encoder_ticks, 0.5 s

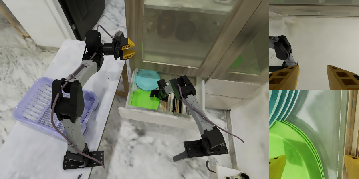R joints 13 182 110 -2 -7 35, 462 -174 -341, 24 19 -95, -31 -91 -26, 89. L joints -16 120 94 30 80 -95, 440 19 291, -9 -100 0, 3 0 100, 42. Camera -87 43 860, 47 -2 -88, -9 -100 -2
2201,4122,3297,2030,1969,2444,89,1868,3414,3112,2388,2955,966,42

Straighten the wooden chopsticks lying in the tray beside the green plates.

2198,4122,3301,2023,1982,2444,81,1868,3414,3112,2388,2955,966,42
